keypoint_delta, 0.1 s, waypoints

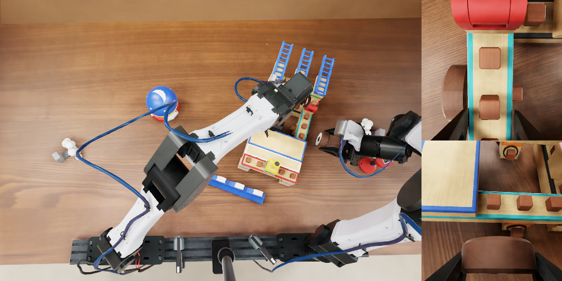R 329 713 226, -70 64 32, 34 -10 94, 51. L 155 717 304, 6 94 33, 94 6 -33, 34. Camera 780, 0 95 30, 100 0 0

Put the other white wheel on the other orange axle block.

R500499500514496539486505461 L500501499479499505518501492
